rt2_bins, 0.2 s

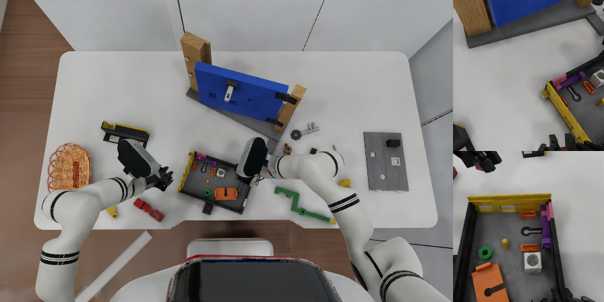R 315 -32 24, 17 47 -87, 94 -34 -1, 8. L 297 180 75, 35 -35 -87, -71 -70 0, 13. Camera 147 19 872, 25 -1 -97, -2 -100 1

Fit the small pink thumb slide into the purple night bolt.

0 128 128 128 128 128 128 255 150 112 132 126 132 154 255
